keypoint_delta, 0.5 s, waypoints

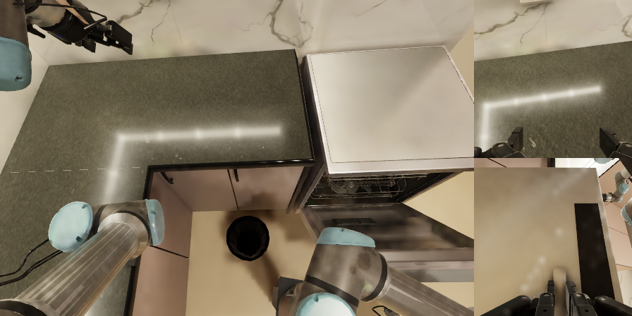R 504 1060 23, -44 -50 75, 1 -83 -55, 16. L -316 382 481, 6 89 46, 99 1 -15, 88. Camera 1662, -6 89 44, 100 7 0

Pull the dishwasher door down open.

R499502497502489494502510507
